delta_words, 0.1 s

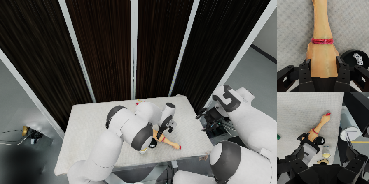R 427 763 473, -49 87 -6, 12 -1 -99, 85. L 207 1033 528, -12 97 -19, -52 -22 -82, 44. Camera 1071, 2 71 71, 100 -3 0

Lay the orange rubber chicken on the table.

R right 0 open 1 L up 64 tipaway 0 close 19
